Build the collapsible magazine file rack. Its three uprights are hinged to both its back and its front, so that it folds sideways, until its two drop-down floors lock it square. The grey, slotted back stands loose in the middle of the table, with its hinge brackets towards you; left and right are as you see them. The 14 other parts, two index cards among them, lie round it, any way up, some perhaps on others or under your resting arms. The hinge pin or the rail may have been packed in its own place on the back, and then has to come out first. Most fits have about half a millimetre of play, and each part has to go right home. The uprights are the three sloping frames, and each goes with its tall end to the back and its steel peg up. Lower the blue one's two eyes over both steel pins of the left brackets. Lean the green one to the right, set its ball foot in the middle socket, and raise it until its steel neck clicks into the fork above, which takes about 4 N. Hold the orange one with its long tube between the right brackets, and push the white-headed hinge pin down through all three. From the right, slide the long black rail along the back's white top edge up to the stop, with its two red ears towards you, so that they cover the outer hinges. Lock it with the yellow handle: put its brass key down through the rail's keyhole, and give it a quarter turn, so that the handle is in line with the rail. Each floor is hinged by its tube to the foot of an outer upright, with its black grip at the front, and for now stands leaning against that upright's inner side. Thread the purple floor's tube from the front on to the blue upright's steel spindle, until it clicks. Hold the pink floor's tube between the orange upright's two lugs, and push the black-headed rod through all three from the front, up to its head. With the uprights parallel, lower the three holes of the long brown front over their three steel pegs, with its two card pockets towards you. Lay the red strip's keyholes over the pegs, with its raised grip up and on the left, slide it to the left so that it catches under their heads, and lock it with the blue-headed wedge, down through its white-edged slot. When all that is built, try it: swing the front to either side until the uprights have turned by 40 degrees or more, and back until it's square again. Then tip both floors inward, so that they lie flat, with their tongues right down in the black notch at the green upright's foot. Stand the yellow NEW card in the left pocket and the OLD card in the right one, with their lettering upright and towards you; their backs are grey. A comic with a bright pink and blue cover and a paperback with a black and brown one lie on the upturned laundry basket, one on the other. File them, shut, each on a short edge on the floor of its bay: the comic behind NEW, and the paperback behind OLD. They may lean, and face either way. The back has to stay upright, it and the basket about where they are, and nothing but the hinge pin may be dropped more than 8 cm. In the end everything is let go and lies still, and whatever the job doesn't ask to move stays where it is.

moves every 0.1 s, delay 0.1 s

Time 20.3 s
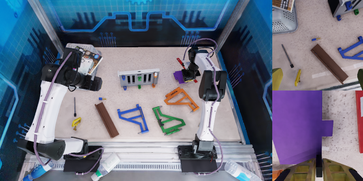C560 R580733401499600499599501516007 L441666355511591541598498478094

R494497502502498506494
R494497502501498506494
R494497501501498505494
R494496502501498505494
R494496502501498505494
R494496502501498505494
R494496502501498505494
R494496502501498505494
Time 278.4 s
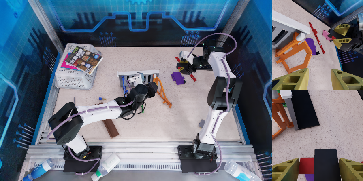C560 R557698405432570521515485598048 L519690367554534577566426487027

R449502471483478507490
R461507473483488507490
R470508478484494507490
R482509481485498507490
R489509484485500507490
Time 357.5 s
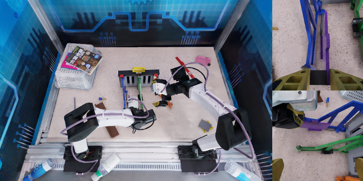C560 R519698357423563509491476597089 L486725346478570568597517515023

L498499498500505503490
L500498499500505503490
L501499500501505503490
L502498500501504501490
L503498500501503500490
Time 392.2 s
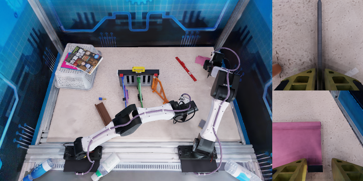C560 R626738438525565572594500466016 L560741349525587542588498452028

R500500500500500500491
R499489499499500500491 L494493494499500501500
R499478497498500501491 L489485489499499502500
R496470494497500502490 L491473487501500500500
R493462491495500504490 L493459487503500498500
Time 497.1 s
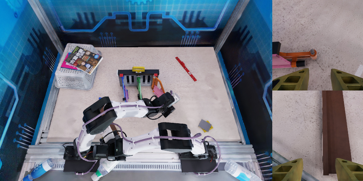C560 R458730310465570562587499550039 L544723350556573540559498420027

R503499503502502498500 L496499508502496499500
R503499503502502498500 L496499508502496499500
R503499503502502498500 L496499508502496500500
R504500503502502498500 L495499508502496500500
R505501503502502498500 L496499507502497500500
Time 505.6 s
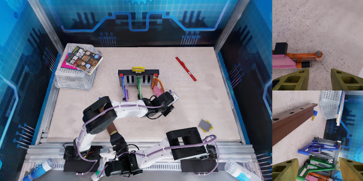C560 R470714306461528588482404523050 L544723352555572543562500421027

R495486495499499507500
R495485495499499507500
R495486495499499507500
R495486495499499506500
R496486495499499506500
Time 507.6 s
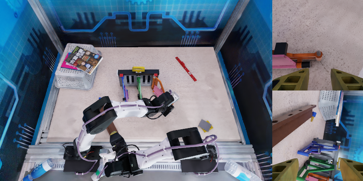C560 R469713305459527587485404523050 L544723352555572543562500421027

R497491498499500504500
R497496500
R497501501499500501500
R497501501
R497501501
R497499500
R497497499499500502500
R497497499
R497497500
R497497500
R497497499
R497497499
R497497499
R497497500
R497497500
R497497499
R497497499
R497497500
R497497500
R497497500
R497497499
R497497499
R497497500
R498498500
R498498500
R498498500
R498498500
R498498500
R498498499
R498498500
R498498500
R498498500
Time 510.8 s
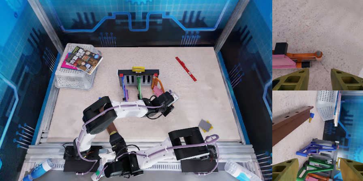C560 R469711305459527587487404523050 L544723352555572543562500421027

R498498500
R498498500 L504503504499499499500
R498499500 L509507508499498499500
L514511512499497498500
L517518515499497499500
L514530514
L510535514498498502500
L506528511
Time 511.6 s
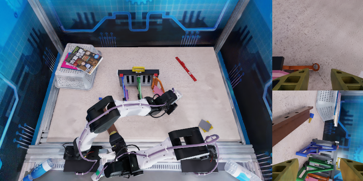C560 R469711305459527587487404523050 L549724355556571544563499422027

L505519510
L505512508
L505511507
L504513506
L504513506
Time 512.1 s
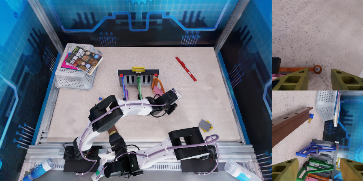C560 R468711305459527587488404524050 L549726356555571544563499423027

L504513506
L504513506
L504513506
L504513506
L503513505
L501509503
L501503502
L502499501
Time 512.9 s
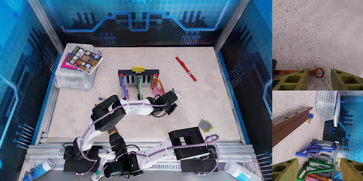C560 R468711305459527587488404524050 L550729357554571544564498423027

hold
hold
hold
L501500500500500500495
L501500500500500500495
L500500500500500500495
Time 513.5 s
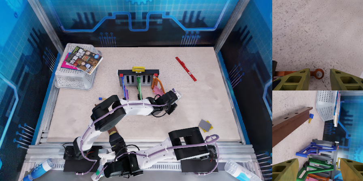C560 R468711305458527587488404524050 L550729358555571544564498423022

L500501500500500500495
L500502500500500500495
L500502500500500500495
L499502500500500501495
L499502500500500501495
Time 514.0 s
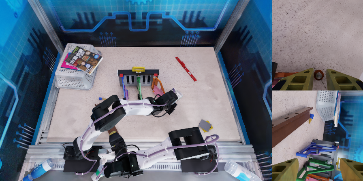C560 R468711305458527587488404524050 L550729358555571544564498423013

L499502500500500501495
L499502500500500501495
L499502499500500501495
L499502499500501501495
L499502499500501501495
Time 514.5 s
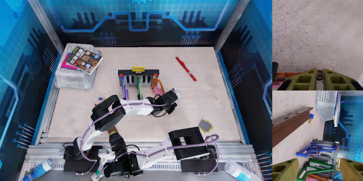C560 R468711305458527587488404524050 L550728358555571545564498423007

L499503499500501501495
L499502499500501501509
L499502499
L499502499
L499502499
L499502499
L499503499
L498501495500506500500
L496499490501512499500
L491499486501516499500
L484499482501519500500
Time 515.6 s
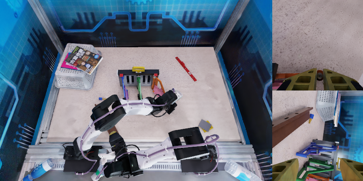C560 R468711305458527587488404524050 L550729358560568542559498419007

L479500479500520502500
L475500478499521503500
L473501478499521503500
L472502478499521503500
L471502479499520504500
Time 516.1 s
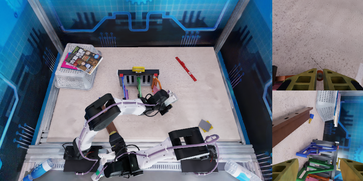C560 R468711305458527587488404524050 L543729354567568530542499409007

L470503480499519504500
L468503482499518504500
L467503483498517504500
L469503486498514504500
L471503489498512505500
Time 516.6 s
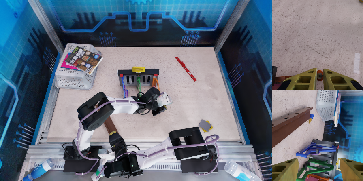C560 R468711305458527587488404524050 L536729351572568517524499403007

L473503491499509505500
L475503493499507505500
L478503494499504504500
L480502495499502504500
L482502495499501505500
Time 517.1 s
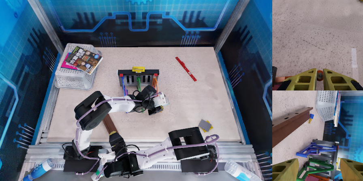C560 R468711305458527587488404524050 L533729350573568511515499401007

L483502496499500505500
L483502496499500505500
L483502496499500505500
L483502496499500505500
L483502496499500505500
L483502496499500505500
L485502496498499504500
L490502497498499503500
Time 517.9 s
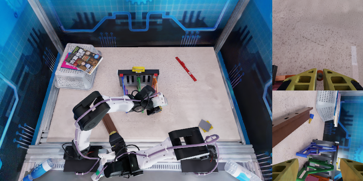C560 R468711305458527587488404524050 L530729349571570510514499401007

L495502498
L498502499
L498502499
L498502499
L498502499
L498502499
L498502499
L498502499
L498502499
L498502499
L499502499
L499502499
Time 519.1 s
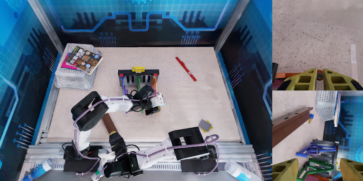C560 R468711305458527587488404524050 L529729349570570510515499401007

L499502499
L499502499
L499502499500499500520
L499502499500499500520
L502499499500500499512
L509492499501501497500
L511490499502502496500
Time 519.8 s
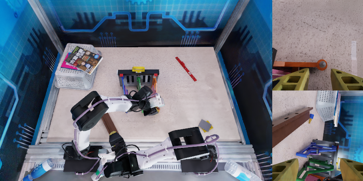C560 R468711305458527587488404524050 L525732349567574510517498402027

L512489500502502495500
L512488500502502495500
L513488500502502495500
L513488500502502495500
L513488500502502494500
L505484498501502495500
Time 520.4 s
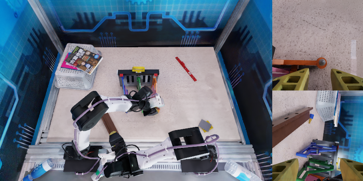C560 R468711305458527587488404524050 L525732349566575510517498402027

L497480495501503496500
L491475494500502496500
L490471493500502496500
L486471494496497497500
L481474493492492499500
L466472491484480503500
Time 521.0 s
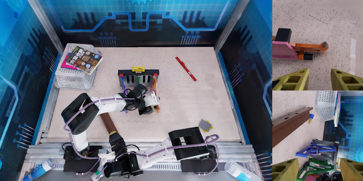C560 R468711305458527587488404524050 L516725349564576512524496403027

L453470490477469506500
L445475487472462508513
L442483485470458509513
L442496481467457511507
L443503478466457511500
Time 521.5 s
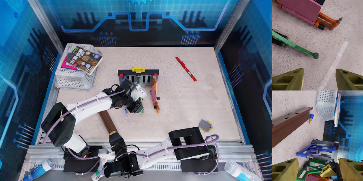C560 R468711305458527587488404524050 L495714346550585514564474427039

L443506477467457512500
L443506476469457512500
L443506475470457512500
L443507474471457513500
L444508474471457514500
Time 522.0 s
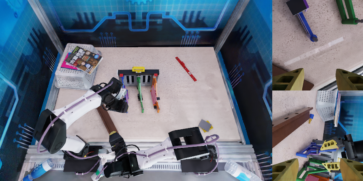C560 R468711305458527587488404524050 L472716341531595502594470485039

L445509473472457515500
L449510475474459514500
L453512477476462513500
L466515482482470510500
L477520486486477507500
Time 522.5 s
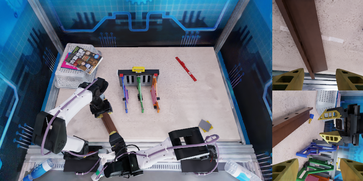C560 R468711305458527587488404524050 L451720335518597486589490544039

L492522488490488504500
L500523491493495502500
L505516497497499501500
L506510502
L507505505
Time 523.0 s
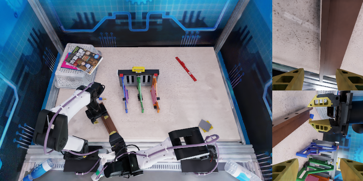C560 R468711305458527587488404524051 L448726332516597481586496552039

L506505504
L506504503
L506504502
L506504502
L506504502
L505504502
L505504502
L506504502
L506504502
L506504502
L505504502
L505504502
L506504502
L506504502
L506504502
L505504502
L505504502
L506504502
L506504502
L506504502
L505504502
L505504502
L507511499498502500500
L509518495497502500500
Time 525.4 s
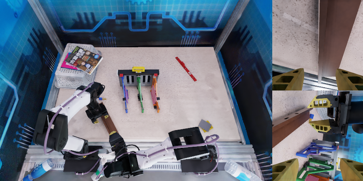C560 R468711305458527587488404524051 L448726332516597481585496552039

L510525493496502500500
L511528493496502500500
L512527496
L512526499
L512518501
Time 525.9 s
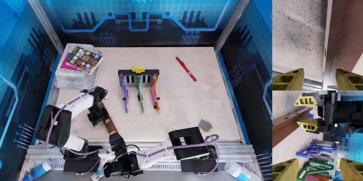C560 R468711305458527587488404524051 L449736328514596477586500551039

L511511503
L510505504
L509504502
L508504500
L508504500
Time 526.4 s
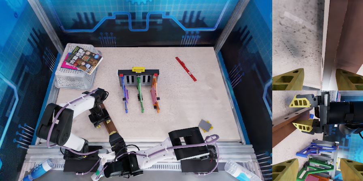C560 R468711305458527587488404524051 L449737329515597479586498551039

L508504499
L508504499
L508504499
L508504499
L508504499
L508504499
L508504499
L507503499
L505500501
L504500501
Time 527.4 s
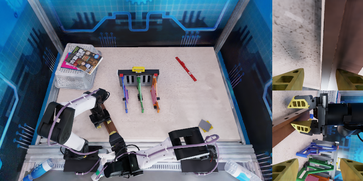C560 R468711305458527587488404524051 L450738329514596477586500551039

L504500501
L504500501500500499462
L504500501500500499462
L503500500500500499483
L502500500499500500494
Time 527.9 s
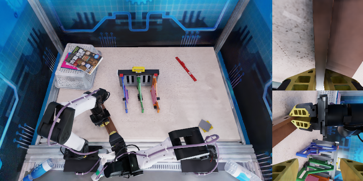C560 R468711305458527587488404524051 L451738329515596478586498551008

L502500500499501500494
L502500500500501500494
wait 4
L501489497498500500493
L499477494497500501493
L500466495496499500493
L502456498498497499493
L503459512498486496493
L503466521497477494493
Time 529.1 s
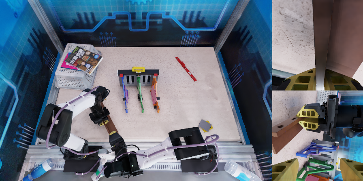C560 R468711305458527587488404524051 L451729330515596477585499553008

R497506509500500498500 L505475521490469491493
R494513519501499496500 L508480518485466489493
R493517523501499495500 L510486500480473488493
R496522526501500494500 L512487487479481489493
R498522516501499494500 L511487481482489490493
